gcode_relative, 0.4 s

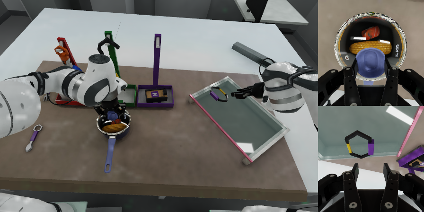R 579 -421 194, 49 41 -77, -57 82 8, 48. L 422 206 135, -6 3 -100, 15 -99 -4, 53. Camera 5 0 851, 57 -2 -82, 4 -100 5

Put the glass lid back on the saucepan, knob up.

T1 G91 G1 X0.0 Y0.0 Z0.0 A0.0 B0.0 C0.0 S48.3
T2 G91 G1 X-1.8 Y0.9 Z-2.7 A-0.8 B-1.7 C0.1 S12.9
